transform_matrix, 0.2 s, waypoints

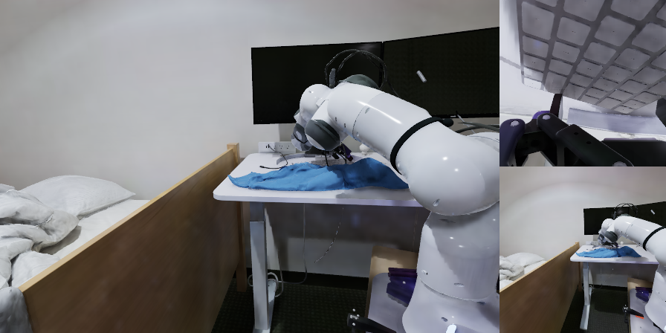R 751 313 12, 46 -51 -72, 63 76 -14, 88. Camera -525 116 300, 84 48 -24, 49 -87 -5
matrix: -0.622 0.631 0.464 0.751 0.392 0.764 -0.513 0.313 -0.678 -0.138 -0.722 0.012; gripper: 0.088

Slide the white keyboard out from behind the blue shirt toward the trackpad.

matrix: -0.610 0.667 0.427 0.732 0.426 0.731 -0.533 0.300 -0.667 -0.143 -0.731 0.012
